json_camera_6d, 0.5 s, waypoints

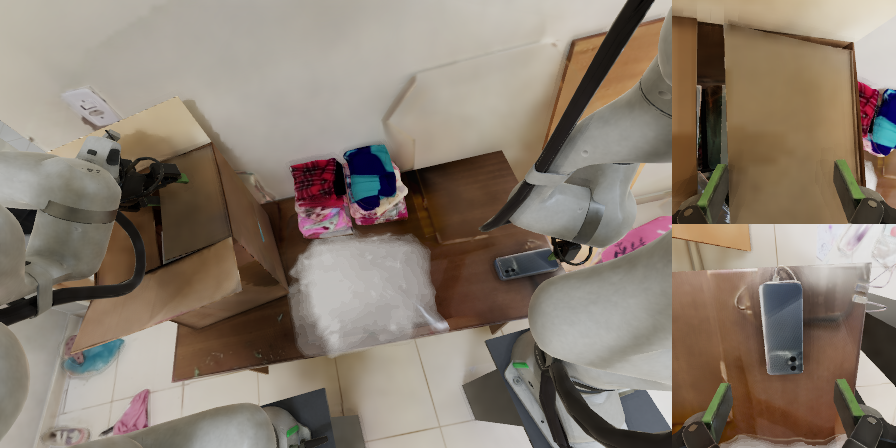R 520 44 839, 19 48 86, 13 85 -50, 90. L -385 -80 793, 31 -4 95, 80 -53 -28, 90. Camera 1003, -18 -48 -86
{"right": {"position": [0.520, 0.044, 0.839], "rotation": [0.973, -0.208, -0.096, 0.132, 0.854, -0.504], "gripper": 0.090}, "left": {"position": [-0.385, -0.080, 0.793], "rotation": [-0.512, -0.850, 0.128, 0.802, -0.526, -0.284], "gripper": 0.090}}

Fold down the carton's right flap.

{"right": {"position": [0.521, 0.044, 0.839], "rotation": [0.973, -0.208, -0.097, 0.133, 0.854, -0.503], "gripper": 0.090}, "left": {"position": [-0.377, -0.092, 0.797], "rotation": [-0.510, -0.849, 0.136, 0.805, -0.527, -0.274], "gripper": 0.090}}
